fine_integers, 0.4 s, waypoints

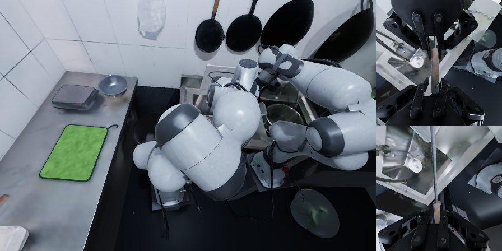R 287 -171 591, -18 38 -91, -91 -42 1, 22. L 252 -98 585, 9 -19 -98, -91 -42 0, 41. Camera -259 311 1274, 53 -16 -83, -17 -98 8
28675,-17125,59089,-24101,15425,5391,2187,25242,-9774,58452,25359,-16292,2773,4121

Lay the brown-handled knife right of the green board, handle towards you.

28710,-17134,59090,-24090,15436,5386,0,25201,-9775,58409,25374,-16306,2761,46
